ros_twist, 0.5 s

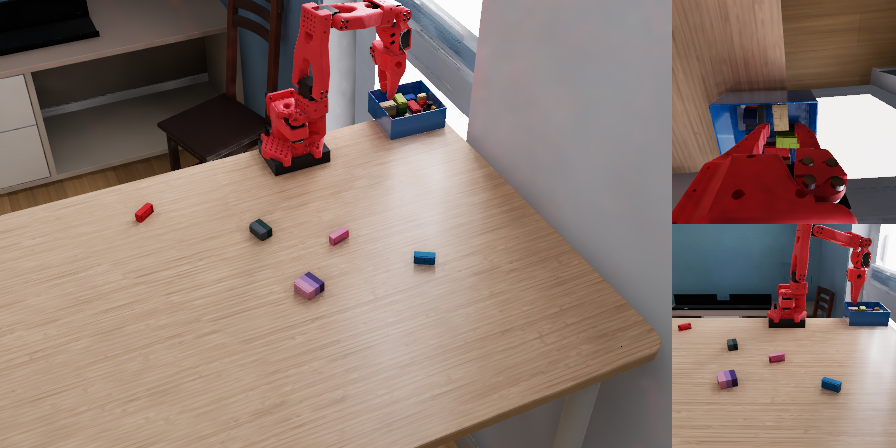R 196 60 61, -1 -1 -100, 8 100 -1, 23. Camera -429 -1102 857, 32 70 -64, 91 -41 0

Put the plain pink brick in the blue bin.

twist: {linear: {x: -0.034, y: -0.184, z: 0.008}, angular: {x: 0.00, y: 0.01, z: -1.27}}
gripper: {position: 0.021}
